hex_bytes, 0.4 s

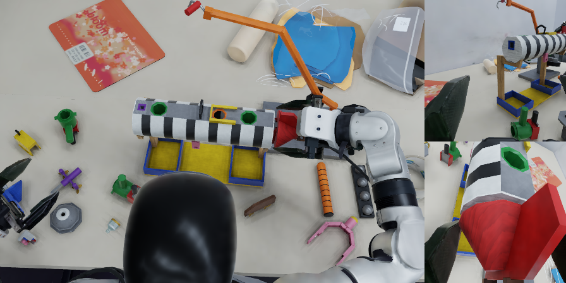R 123 698 428, -84 44 30, 11 -41 90, 68. L -294 701 331, 70 -21 68, 70 0 -72, 81. Camera 893, 0 87 50, 100 0 0

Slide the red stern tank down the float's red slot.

7FA7F08028008008002FA800800800800800800002
